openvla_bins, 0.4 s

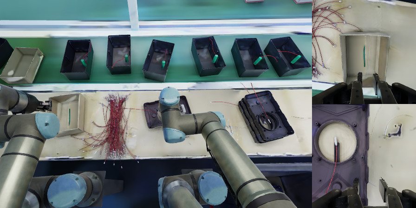R 42 103 888, -2 42 91, 24 88 -41, 39. L -497 21 755, -6 18 98, -99 14 -9, 22. Camera 929, 2 -43 -90

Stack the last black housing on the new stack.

131 140 156 128 128 128 109 128 128 128 128 128 128 63
